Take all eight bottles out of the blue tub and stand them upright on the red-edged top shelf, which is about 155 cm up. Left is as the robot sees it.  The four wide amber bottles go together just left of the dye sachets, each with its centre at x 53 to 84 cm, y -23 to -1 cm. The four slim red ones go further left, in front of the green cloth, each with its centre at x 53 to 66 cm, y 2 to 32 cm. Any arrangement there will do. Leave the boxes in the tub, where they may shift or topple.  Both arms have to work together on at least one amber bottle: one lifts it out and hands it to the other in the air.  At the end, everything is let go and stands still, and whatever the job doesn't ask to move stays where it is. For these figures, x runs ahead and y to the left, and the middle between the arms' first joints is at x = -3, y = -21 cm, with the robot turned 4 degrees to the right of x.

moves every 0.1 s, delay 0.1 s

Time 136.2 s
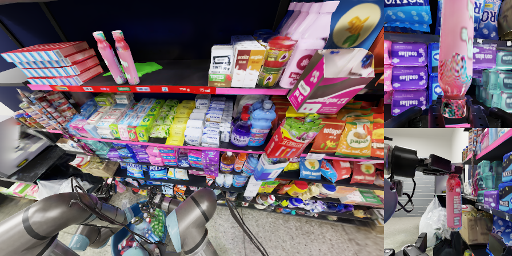C544 R393719320404501529529500596087 L354687338496509600400500496033

L473471538
L470462544
L467452548501501500490
L466441551
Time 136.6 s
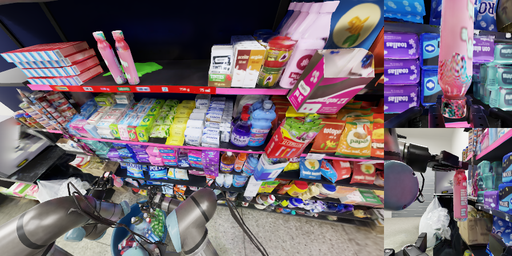C544 R393719320404500529529499596087 L347680347496509600400500496033

L466429552
L467417552
L470404549
L474392545500501500490
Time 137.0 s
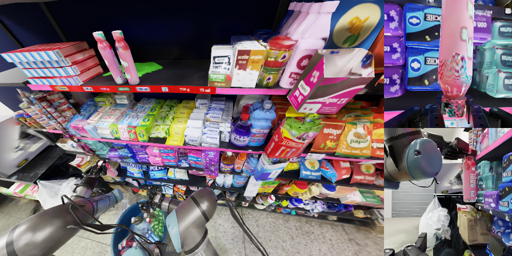C544 R393719320404501529529499596087 L339663360497508600400500497033

L479380539
L486405527
L491397520
L497389513
